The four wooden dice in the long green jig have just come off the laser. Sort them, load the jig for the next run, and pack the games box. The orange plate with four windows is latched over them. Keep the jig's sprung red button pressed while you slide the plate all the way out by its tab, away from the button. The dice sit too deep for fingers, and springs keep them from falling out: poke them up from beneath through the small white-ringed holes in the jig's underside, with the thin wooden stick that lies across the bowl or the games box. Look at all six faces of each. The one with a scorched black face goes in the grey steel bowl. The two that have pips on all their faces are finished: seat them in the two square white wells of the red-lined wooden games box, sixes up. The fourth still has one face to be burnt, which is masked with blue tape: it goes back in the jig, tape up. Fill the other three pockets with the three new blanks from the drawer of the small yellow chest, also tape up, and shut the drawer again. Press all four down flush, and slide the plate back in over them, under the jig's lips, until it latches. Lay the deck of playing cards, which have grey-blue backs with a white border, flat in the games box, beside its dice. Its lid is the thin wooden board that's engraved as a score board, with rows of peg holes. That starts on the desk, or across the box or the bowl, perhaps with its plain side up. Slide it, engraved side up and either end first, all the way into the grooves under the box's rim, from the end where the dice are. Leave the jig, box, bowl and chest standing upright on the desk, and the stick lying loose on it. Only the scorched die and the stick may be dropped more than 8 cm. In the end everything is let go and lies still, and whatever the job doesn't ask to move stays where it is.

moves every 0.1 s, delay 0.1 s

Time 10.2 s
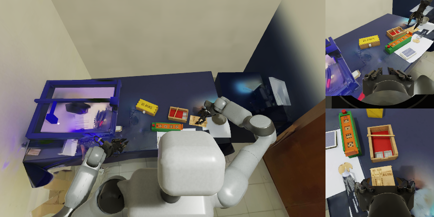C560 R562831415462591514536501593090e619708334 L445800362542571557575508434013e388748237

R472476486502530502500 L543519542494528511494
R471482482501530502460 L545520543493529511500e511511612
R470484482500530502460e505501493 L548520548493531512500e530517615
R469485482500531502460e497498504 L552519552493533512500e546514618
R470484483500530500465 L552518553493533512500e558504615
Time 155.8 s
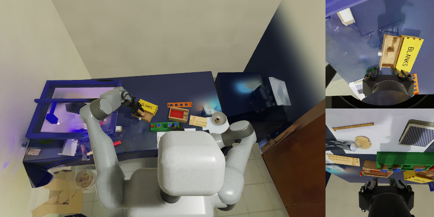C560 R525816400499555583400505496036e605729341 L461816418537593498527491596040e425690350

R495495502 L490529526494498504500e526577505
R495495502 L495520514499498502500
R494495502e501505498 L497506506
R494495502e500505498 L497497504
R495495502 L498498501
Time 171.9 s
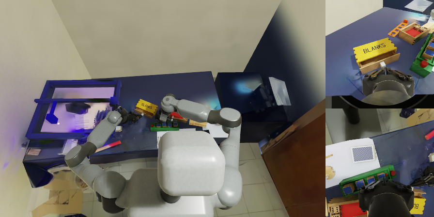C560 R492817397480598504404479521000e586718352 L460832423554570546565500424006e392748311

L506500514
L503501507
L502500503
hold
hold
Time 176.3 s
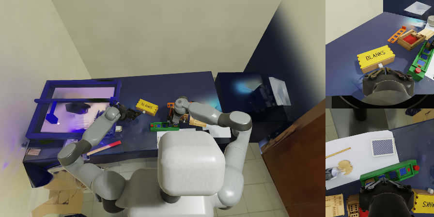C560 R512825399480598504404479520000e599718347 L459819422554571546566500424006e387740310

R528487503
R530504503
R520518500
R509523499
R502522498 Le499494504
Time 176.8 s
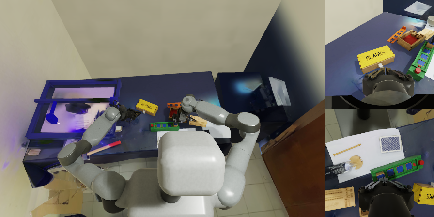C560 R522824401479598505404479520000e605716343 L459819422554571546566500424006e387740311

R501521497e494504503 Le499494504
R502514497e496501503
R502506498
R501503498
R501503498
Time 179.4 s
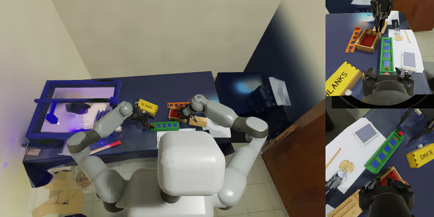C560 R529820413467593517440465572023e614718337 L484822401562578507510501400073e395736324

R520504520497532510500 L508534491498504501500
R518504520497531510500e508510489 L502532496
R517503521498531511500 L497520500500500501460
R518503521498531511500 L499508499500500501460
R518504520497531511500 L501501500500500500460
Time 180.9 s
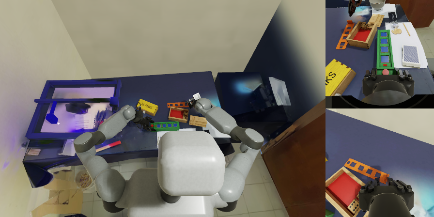C560 R554823448488581557592488537026e612739330 L486834399562579503505500400054e400741326

R509509519498528510500e478505516 L501502499
R504517512498518507500e484496516 L500502499
R502518508499508502500 L500502499
R502513503 L500502499
R499506500 L500502499
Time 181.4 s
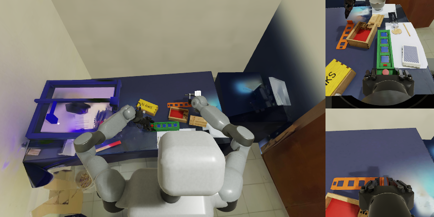C560 R558829455497582557600500505026e604742335 L486834399562579503505500400054e400741326

L500502499
L500502499
L500502499
L500502499
L500502499
L500502499
L500502499
L500502499
L500502499
L500502499
L500502499
R501508499 L500502499
R501516498 L500502499
R501521497 L500502499
R500521498e496497504 L500502499
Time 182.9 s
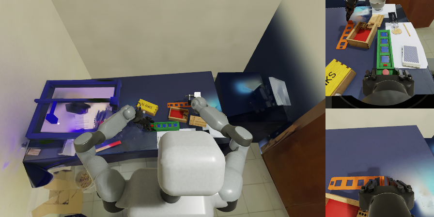C560 R558833455497582557600500504026e602743335 L486834399562579503505500400054e400741326

R500512499500500500474e498495505 L500502499
R502503500500500499474 L500502499
R501498501501500499483 L500502499
R501499501500500500495 L500502499
R500500500500500500495 L500502499
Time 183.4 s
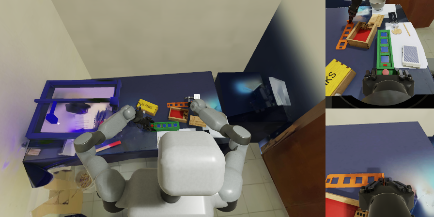C560 R557837455497582557600500504006e601743336 L486834399562579503505500400054e400741326

R502499500500500500495 L500502499
L500502499
L500502499
L500502499
L500502499
L500502499
L500502499
L500502499
L500502499
L500502499
L500502499
L500502499
L500502499
L500502499
R500489500 L500502499
R500479500 L500502499
R504466493 L500502499
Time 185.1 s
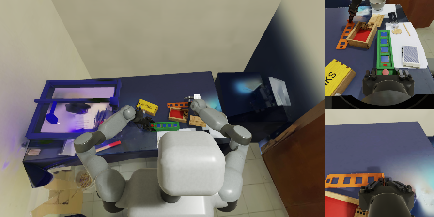C560 R558835454497582557600500505006e603741335 L486834399562579503505500400054e400741326

R508461484e529476491 L500502499
R517471465501500499495e541474479 L500502499
R526483450 L500502499
R530494438 L500502499
R530495437499500498495 L500502499
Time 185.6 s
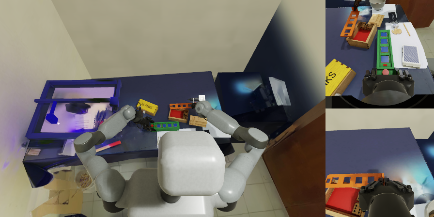C560 R564821440498581558600500505006e619733327 L486834399562579503505500400054e400741326

R530494438e538477458 L500502499
R528494438e535474457 L500502499
R528494444499500498495 L500502499
R526494449 L500502499
R517505466 L500502499
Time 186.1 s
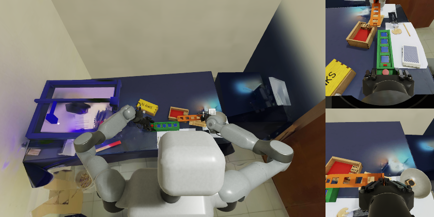C560 R577817412499582558600498505006e636724308 L486834399562579503505500400054e400741326

R511515480 L500502499
R504513491 L500502499
R501507495 L500502499
R501502499 L500502499
R500502499 L500502499
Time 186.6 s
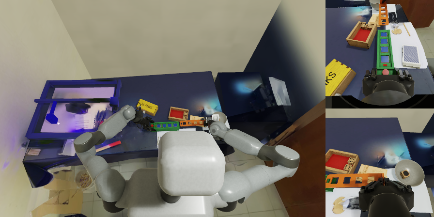C560 R581821405499582557600497505006e639722302 L486834399562579503505500400054e400741326

R500502499 L500502499
R500502499 L500502499
R501502499 L500502499
R501502499 L500502499
L500502499
L500502499
L500502499
L500502499
L500502499
L500502499
L500502499
R495504501499500499495 L500502499
R491508501 L500502499
R489509501 L500502499
R494509500 L500502499
R498507500500501501495 L500502499
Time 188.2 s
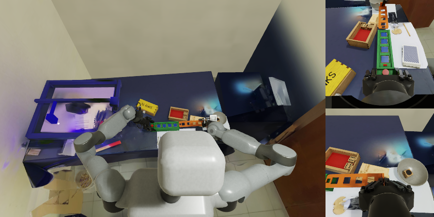C560 R578823406500582557600496505006e638724304 L486834399562579503505500400054e400741326

R498507500 L500502499
R494504499 L500502499
R490502499 L500502499
R487501499 L500502499
R486501499499499501495 L500502499
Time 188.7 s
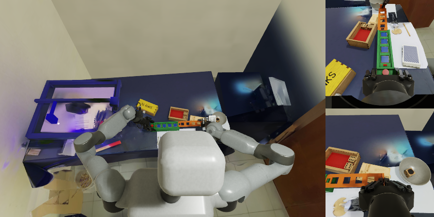C560 R577825406501582557600497503006e637725306 L486834399562579503505500400054e400741326

R477501499 L500502499
R467500499 L500502499
R457500499500498503494 L501502499
R453500499500497504494 L502502497
R464500500 L502502497
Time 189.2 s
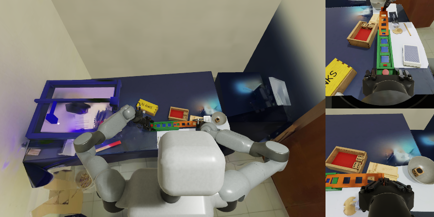C560 R567826405500583557600498504006e633728311 L486834400562579504506500400054e400741326

R466500500 L502502497
R462500499 L502502497
R461499499 L502502497
R458499499 L502502497
R455499499500498502494 L502502497
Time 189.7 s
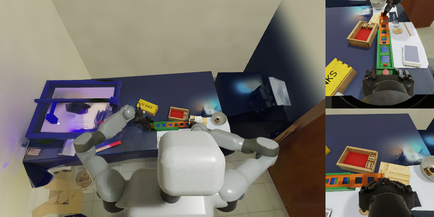C560 R554826405501582557600497503006e627733318 L486834400561579504506500400054e400741326

R455499499500498502494 L503502497
R456499499 L503502497
R464499500e482505518 L503501497
R469498499e485503515 L503501497
R478498500 L502501497
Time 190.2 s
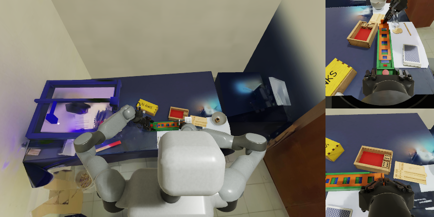C560 R538826404500583556600498503006e618738326 L486834400561579504506501400054e400741326

R478498500 L502501497
R479498500 L502501497
R479498499 L502501497
R483498499 L502501497
R489499500 L502501497
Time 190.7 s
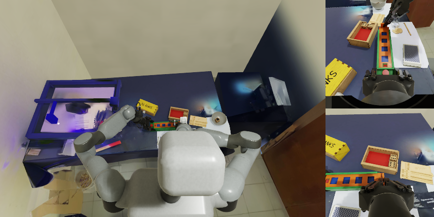C560 R532826403500583556600497504006e613740329 L486834400561579504506501400054e400741326

R490498499 L502501497
R490498499 L502501497
R497498499 L502501497
R503498499 L502501497
R509498499 L502501497
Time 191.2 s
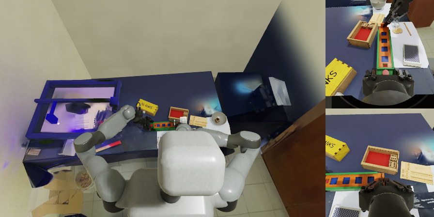C560 R532826404499583556600498504006e613740329 L486834400561579504506501400054e400741326

R514498500 L502501497
R512498501 L500501498
R508498501
R505498502 L497501500
R505498503 L497501500
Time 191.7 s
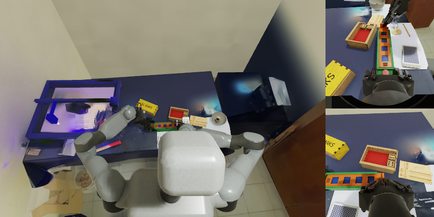C560 R534826403497583556600499505006e616738327 L488834399562578503505500400054e400741326

R505498503 L497501501
R505498503 L497501501
R505498503 L497501501
R505498503 L497501500
R505499503 L497501500
R504499502 L497501501
R504499502 L497501501
R504499502 L497501500
R504499502 L497501500
R501499502 L497501501
R497499502 L497501501
R494499502 L497501500
R491499502 L497501500
R492499502500500501521 L498501500500500500521
R493499501500500501521 L499501500500500500521
R494499500500500501517 L500500500500500500519
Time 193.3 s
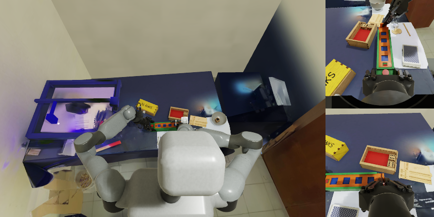C560 R534826404500583556600498504014e614739328 L486835399562579503505500400062e400741326

R493500498500499501505 L504497501500500499506
R493500498 L504496502
R494501497 L504496502
R494501497 L506495502
R494489497 L506487502
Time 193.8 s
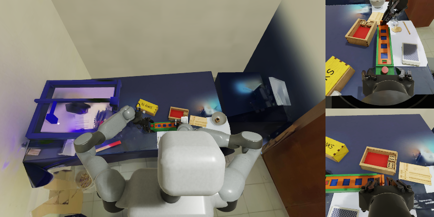C560 R534826404500582557600498504025e615739328 L485835398561579503506499400074e400741326

R494477497 L506479502
R485475492499487501540 L506469503
R476481484499476501540 L506464504
R475494477499470500540 L507467504
R474504474498468499534 L507471503
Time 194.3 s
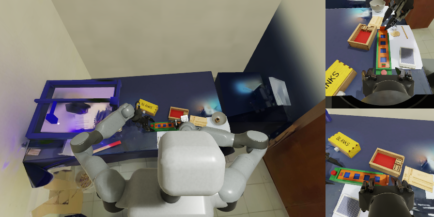C560 R527817400487583555596498526060e619733327 L485826398561579503506499400074e397738325

R474509472497467499523e510474500 L506482502
R473508473497467499512e505470507 L506489503
R475507475498467498500 L506494502
R474507476498467499500 L505494502
R473508475498467499500e489471521 L505494502
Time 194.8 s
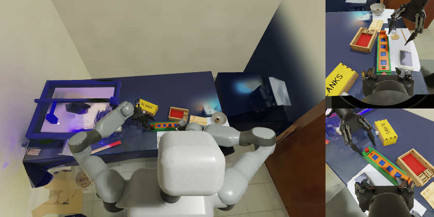C560 R514821386461585535565498576089e622722328 L485822398561579503506499400074e396736325

R473508475498467498500e481467528 L504495503
R474509477499467498500 L504495503
R474510478499469498500 L504495503
R483518484498481498500 L504495502
R489522491499491499500e479497518 L504495502
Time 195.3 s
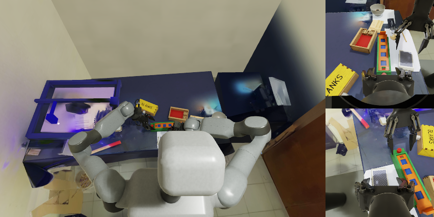C560 R503825375450586509516499599089e614712338 L486822398561579503506499400074e396736325

R495516492499496500500e487497511 L503497502
R497507492 L503497502
R496500496 L502497501
R496501495 L502497501
R497501495 L502497501
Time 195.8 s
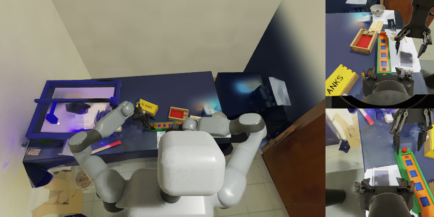C560 R502830374451587507511499599089e610711341 L486821398562579503506499400074e396736325

R497501494 L502497501
R498501496 L502497501
R498501496 L502497502
R498501496 L501498502
R498500496
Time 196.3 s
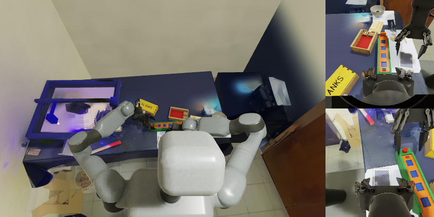C560 R502830374450587506511499599089e610711341 L486821399562579503505499400074e396736325

R498500496
R498500497
R498501497
R498501497
R498500497
R499500497
R499500498
R499501498
R499501498
R499500498
R498500497
R498500497
R498508497499500500494
R498515498499500500494
R498519497499500500495
R499518497
R499511497499499500460
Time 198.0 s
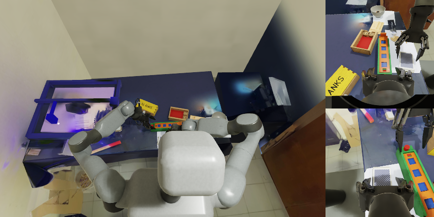C560 R501835374450587506511500599083e608713342 L487821399562578503506500400074e396736325

R499505497500500500460
R498501498500500500460
R499501497500500500460e497497502
R499501497499500500460
R499501497499499500460
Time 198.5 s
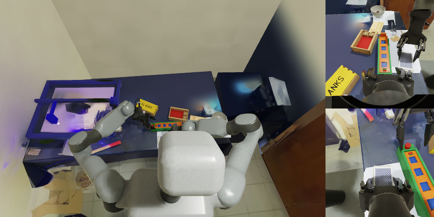C560 R501837374450586506512499599065e607714343 L487821399562578503506500400074e396736325

R499501497
R499501497
R499501497
R499501497
R499501498
R499500498
R500500498
R500500498
R500500498
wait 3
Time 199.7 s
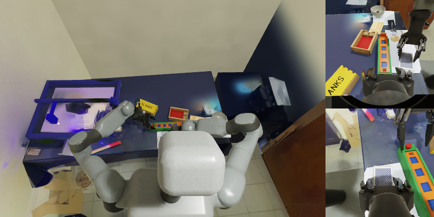C560 R501837373450586505511500599065e607713343 L487821399562578503506500400074e395736324

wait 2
R500488500 L491496496500495500500
R500476501 L482491492500490500500
R504461515 L472488486500485499500
R509453528502501501490 L472485482501482498500
R521462549503503500490 L475487482501485499500
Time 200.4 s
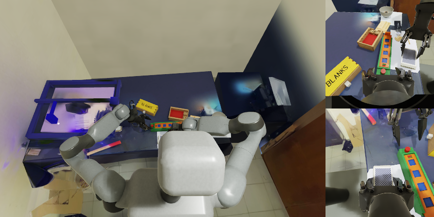C560 R502828374451587503510502599065e609708342 L478816397561578515523500403074e388734316

R528474561502503500490e499477501 L482489483500489499500
R534486570502504500490e493486505 L493493490500494499500
R535492570502504500490 L497499494
R534497567502504500490 L501501497
R534499567501503499490 L499502498
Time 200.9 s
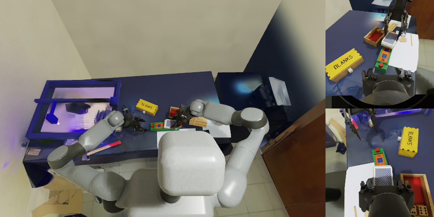C560 R515819402450586506514501599065e608701343 L472812392559577524536501407074e380732305

R530502560501503499490 L499501499
R527502556502503499490
R516510535
R508516521
R500513506 Le499494502
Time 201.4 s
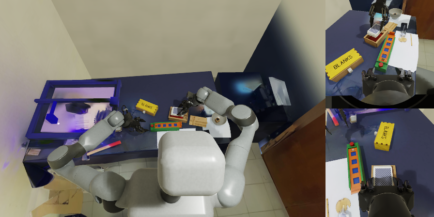C560 R527821426451587509518500598065e599706348 L472812392559577524536501407074e380732305

R499505503 Le499494502
R499499503
R499498503
R499498502
R499498502
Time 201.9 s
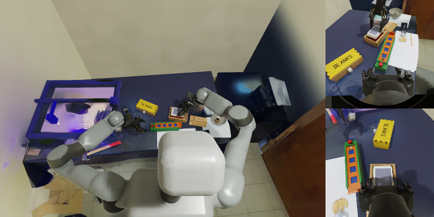C560 R527823427451587509518500598065e597708349 L472813392559577524537500407074e379730305

R499498502
R499498502
R499498502
R499498502
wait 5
R499507500500501500490
R498514500
R496518498
R495517499
R496515500
